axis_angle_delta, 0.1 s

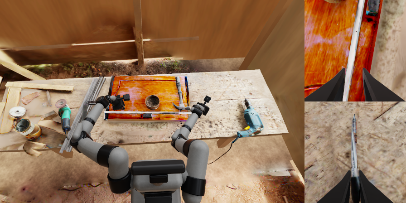R 556 -417 25, 57 -46 -69, -63 -78 0, 13. L 525 211 138, 6 -44 -90, -99 -12 -1, 27. Camera -109 20 1234, 52 -2 -85, -5 -100 -1

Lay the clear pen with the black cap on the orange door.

right position: -0.4 0.5 3.1; rotation: -0.27 0.96 0.12 0.3; gripper: 0.0
left position: 0.0 0.0 0.0; gripper: 2.8
